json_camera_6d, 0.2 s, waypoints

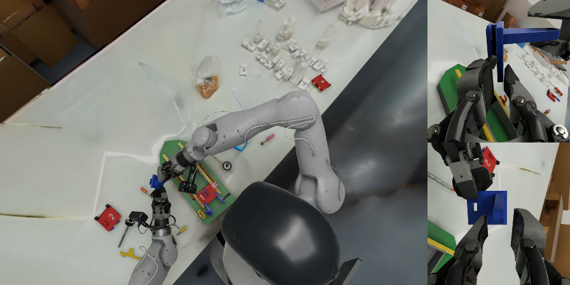R -200 138 888, -73 60 32, -59 -32 -74, 28. L -216 192 934, -7 -98 17, 80 -16 -58, 7. Camera 1186, 0 -30 -95
{"right": {"position": [-0.200, 0.138, 0.888], "rotation": [0.342, 0.731, -0.590, -0.592, -0.320, -0.739], "gripper": 0.028}, "left": {"position": [-0.216, 0.192, 0.934], "rotation": [-0.593, -0.097, -0.800, 0.802, -0.158, -0.575], "gripper": 0.007}}

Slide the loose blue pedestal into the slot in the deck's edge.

{"right": {"position": [-0.212, 0.150, 0.894], "rotation": [0.350, 0.734, -0.582, -0.597, -0.304, -0.742], "gripper": 0.028}, "left": {"position": [-0.216, 0.192, 0.934], "rotation": [-0.593, -0.099, -0.799, 0.802, -0.158, -0.575], "gripper": 0.000}}
